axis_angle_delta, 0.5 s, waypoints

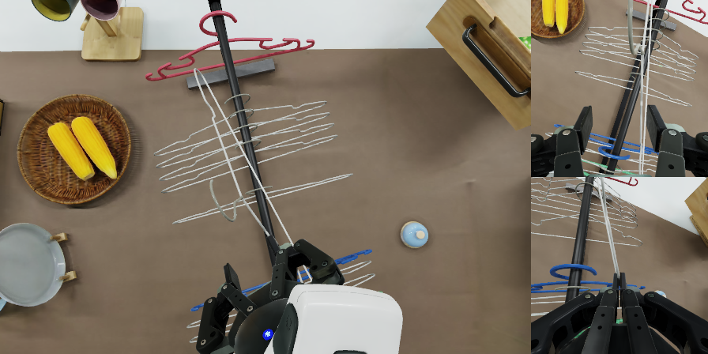R 352 -80 355, 74 -6 -67, 21 -93 31, 4. L 437 18 486, 45 22 -87, 51 -86 5, 54. Camera 467 2 874, 16 0 -99, -2 -100 0

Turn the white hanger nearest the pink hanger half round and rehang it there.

right position: -1.0 2.5 1.4; rotation: -0.01 -0.38 -0.92 2.8; gripper: 0.0
left position: 2.1 0.2 -3.5; rotation: -0.15 -0.95 -0.28 1.7; gripper: 5.4
